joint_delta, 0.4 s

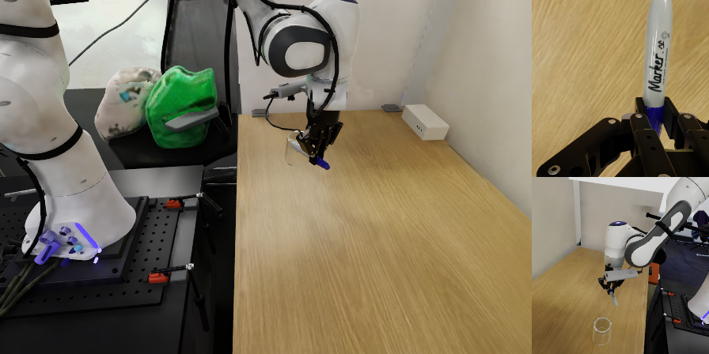R joints 15 14 -4 -132 3 146 66, 514 106 121, -1 2 -100, 85 53 0, 21. Camera 338 -456 529, 7 77 -63, 100 -9 -1

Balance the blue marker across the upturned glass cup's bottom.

R605521535560462464678479
